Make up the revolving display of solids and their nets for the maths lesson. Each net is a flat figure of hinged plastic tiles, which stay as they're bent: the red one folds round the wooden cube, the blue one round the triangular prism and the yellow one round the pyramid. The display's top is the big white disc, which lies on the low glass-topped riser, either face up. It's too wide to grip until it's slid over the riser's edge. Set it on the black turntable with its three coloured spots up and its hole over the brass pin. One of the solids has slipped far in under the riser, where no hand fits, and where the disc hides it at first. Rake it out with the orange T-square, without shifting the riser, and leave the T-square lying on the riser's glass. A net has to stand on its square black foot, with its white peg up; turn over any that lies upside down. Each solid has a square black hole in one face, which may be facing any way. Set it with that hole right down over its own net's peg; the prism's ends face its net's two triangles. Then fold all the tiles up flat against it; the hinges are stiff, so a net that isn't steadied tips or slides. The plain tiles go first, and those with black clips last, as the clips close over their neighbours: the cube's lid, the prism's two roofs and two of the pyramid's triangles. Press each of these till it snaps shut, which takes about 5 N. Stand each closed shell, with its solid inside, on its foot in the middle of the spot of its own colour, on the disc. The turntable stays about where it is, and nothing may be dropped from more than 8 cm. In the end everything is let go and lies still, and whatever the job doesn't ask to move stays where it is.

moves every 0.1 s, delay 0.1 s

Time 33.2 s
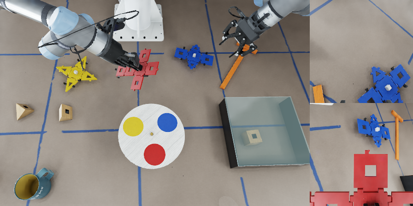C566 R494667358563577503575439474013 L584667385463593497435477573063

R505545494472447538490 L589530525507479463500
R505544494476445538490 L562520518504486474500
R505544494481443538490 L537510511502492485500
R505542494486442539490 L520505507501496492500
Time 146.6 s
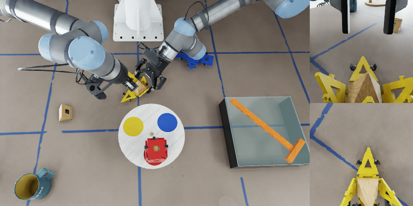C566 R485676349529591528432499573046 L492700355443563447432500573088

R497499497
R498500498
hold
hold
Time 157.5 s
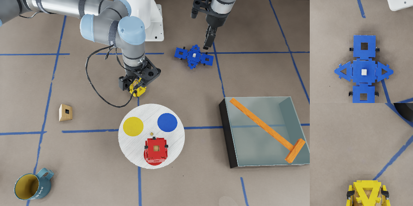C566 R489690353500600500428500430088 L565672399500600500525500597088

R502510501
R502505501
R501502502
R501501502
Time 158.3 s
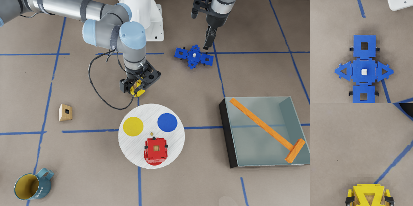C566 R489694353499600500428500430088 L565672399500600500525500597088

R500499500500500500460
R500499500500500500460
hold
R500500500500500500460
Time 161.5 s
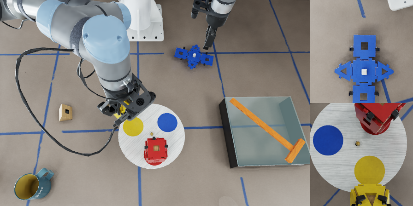C566 R482649309500600501428500430047 L565672399500600500525500597088

R500498496
hold
hold
R501500503
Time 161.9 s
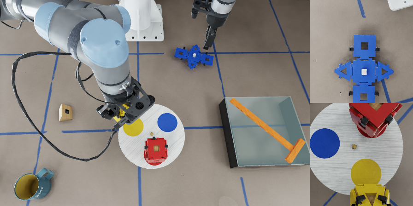C566 R482649307500600500428500430047 L565672399500600500525500597088

R501500503
R501500503
R500501503
R500502502
R500502502
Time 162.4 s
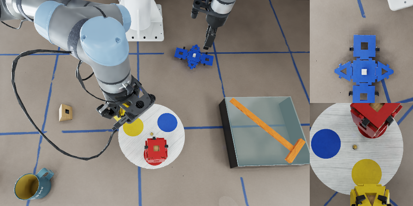C566 R482648307500600500429500430047 L565672399500600500525500597088

R499502500
R499502500
R498501499
R498501499
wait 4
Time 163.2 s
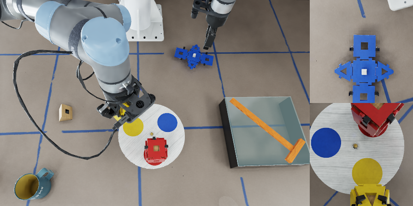C566 R482649308500600500428500430047 L565672399500600500525500597088

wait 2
R507502493
R515504486
R522506480
R529506476
R523511480
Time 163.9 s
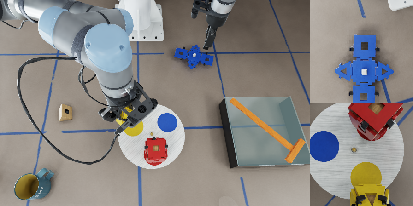C566 R484650305499600500428500430047 L565672399500600500525500597088

R517515486
R511516492
R507516497
R506513500
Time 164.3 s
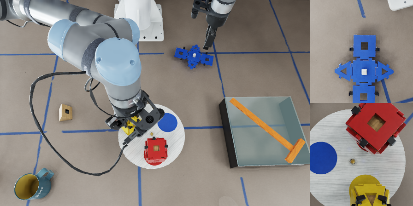C566 R488654300500600500428500430047 L565672399500600500525500597088

R505508501
R504504502
R504502502
R504501502
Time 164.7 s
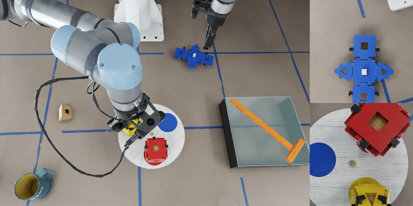C566 R488656300500600500428500430047 L565672399500600500525500597088

R503500502
R503500501
R502499501
R502499500
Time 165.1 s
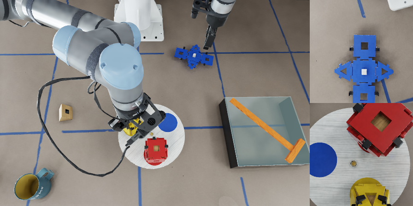C566 R489657301500600500428500430047 L565672399500600500525500597088

R500499500
hold
hold
hold
R499500500500500500522 L493516502500500500460
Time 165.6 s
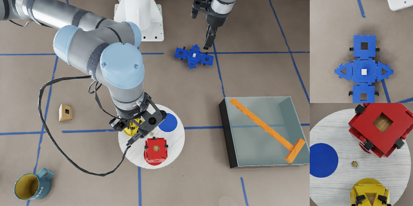C566 R489656301500600500428500430047 L565672399500600500525500597088

R499500500500500500522 L486531504500501500460
R499500500500500500522 L480546506500501500460
R499500500500500500522 L476556508
R499484500500500500516 L480559507500500500469
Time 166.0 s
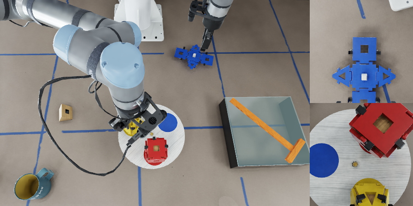C566 R490656301500600500429500430059 L562678400500600500525500597066

R499468499 L485559505500500500483
R499453499 L491551503500500500495
R500441499 L495543502500500500494
R502451500 L498529501
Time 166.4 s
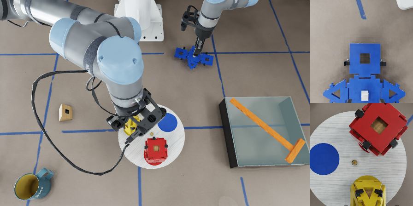C566 R489650301500600500428500430068 L558691401500600500525500597043

R501465500 L499518500
R501479500 L500510500
R501489500 L500505500
R501495499 L500503500
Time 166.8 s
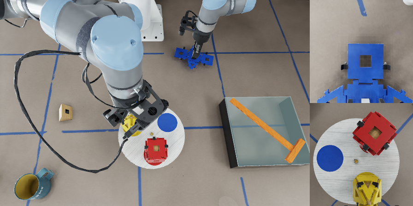C566 R489641301500600500428500430068 L558697402500600500525500597042

hold
R501502499
R501503500
R500504500
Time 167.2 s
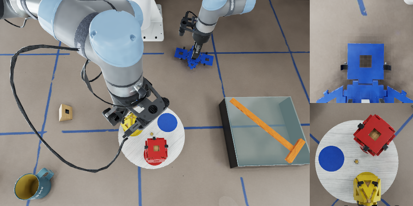C566 R489639301500600500429500430068 L558697402500600500525500597042

R500504500
R500503500
R500503501
R500503501
